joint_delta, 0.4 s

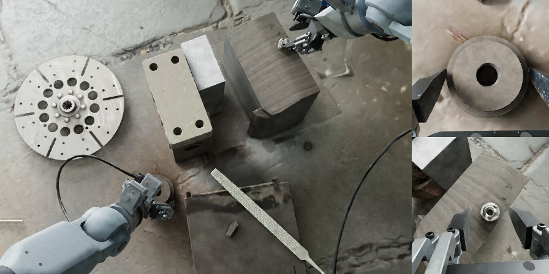R joints 7 32 -62 80 56 -32 -28, 571 -254 283, 32 38 -87, 77 -64 0, 46. L joints 17 -52 82 -76 -65 7 -9, 384 110 5, 32 -38 -86, -77 -64 0, 92. Camera 141 58 1331, 25 -7 -97, -28 -96 0

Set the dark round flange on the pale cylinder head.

R498487500515501501505501 L494508499486500508498460
